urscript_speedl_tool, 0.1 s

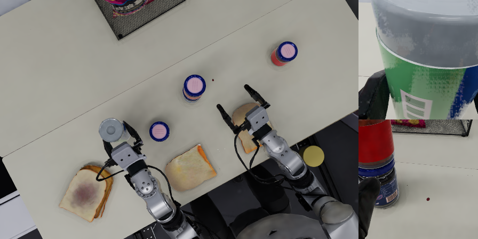R 157 873 105, -59 22 78, 80 -1 60, 82. L -169 829 15, -53 24 81, 84 1 55, 60. Camera 986, 0 100 5, 100 0 0

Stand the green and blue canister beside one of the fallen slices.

speedl(in_tool([-0.025, 0.080, -0.014, -0.12, -0.01, 0.05]), a=5) # right
rq_move(0) # right
speedl(in_tool([0.018, 0.057, -0.069, -0.41, -0.05, 0.07]), a=5) # left
rq_move(198) # left
